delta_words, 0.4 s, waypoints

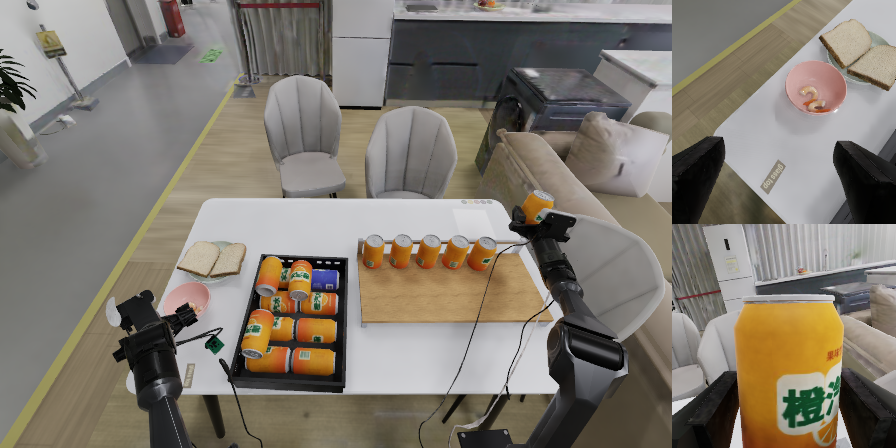R 562 616 655, 16 3 99, 98 13 -16, 65. L -385 666 328, -43 75 51, 77 1 64, 83. Camera 895, 1 71 70, 100 -1 0

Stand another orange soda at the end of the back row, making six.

R right 10 down 116 away 5 tipaway 2 ccw 12 tipright 8 close 41 L right 0
